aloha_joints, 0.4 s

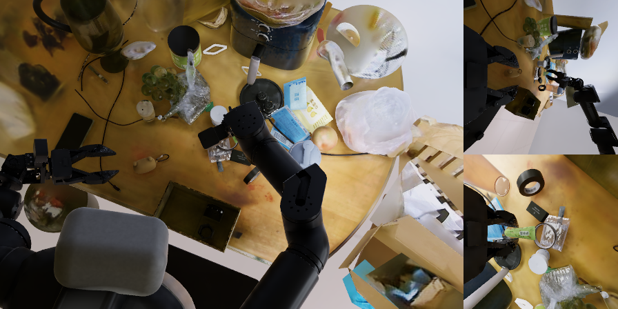R joints -79 -16 110 -66 10 12 55, 557 -76 46, 22 -3 -98, 68 72 13, 29. L joints 36 25 21 -114 17 9 -62, 305 233 127, 50 -78 -37, -80 -58 14, 49. Camera 131 -184 1410, 24 9 -97, 37 -93 0
[0.624, 0.435, 0.364, -1.997, 0.291, 0.156, -1.080, 0.53, -1.374, -0.272, 1.922, -1.151, 0.168, 0.213, 0.968, 0.32]

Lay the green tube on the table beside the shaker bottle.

[0.624, 0.435, 0.364, -1.997, 0.291, 0.156, -1.080, 0.54, -1.432, -0.414, 1.872, -1.400, 0.203, 0.297, 1.047, 0.00]
